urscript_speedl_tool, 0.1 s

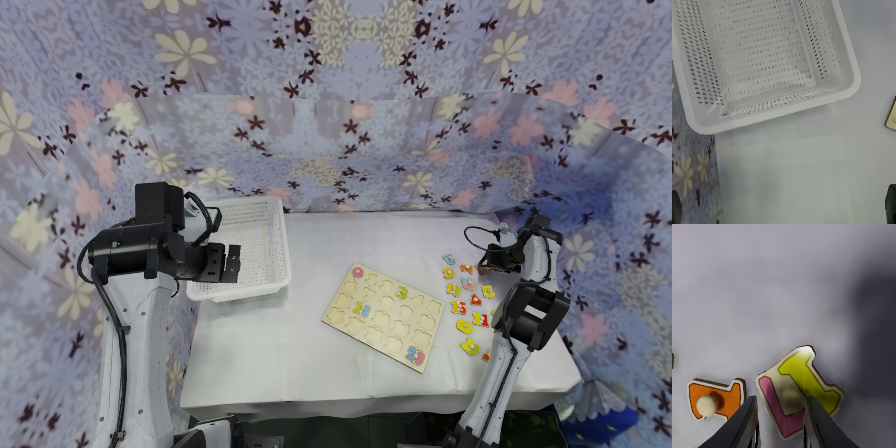R 501 815 553, -21 91 35, 95 27 -14, 25. L -227 519 340, 3 87 49, 100 -1 -3, 98. Camera 845, 2 75 66, 100 -3 0

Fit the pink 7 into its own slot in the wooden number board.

speedl(in_tool([0.071, -0.031, -0.195, -0.16, 0.32, -0.16]), a=5) # right
rq_move(189) # right
speedl(in_tool([0.000, 0.000, 0.000, 0.00, 0.00, 0.00]), a=5) # left
rq_move(0) # left
